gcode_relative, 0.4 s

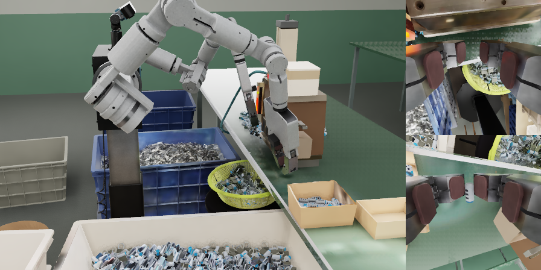R 578 -365 108, 22 34 -91, -21 93 30, 17. L 582 85 129, 23 -17 -96, -19 -97 13, 36. Camera 84 -1769 769, 13 93 -34, 99 -14 0

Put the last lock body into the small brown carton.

T1 G91 G1 X2.6 Y-22.7 Z7.3 A-2.0 B-0.6 C-1.6 S17.5
T2 G91 G1 X0.0 Y0.0 Z0.0 A0.0 B0.0 C0.0 S37.0
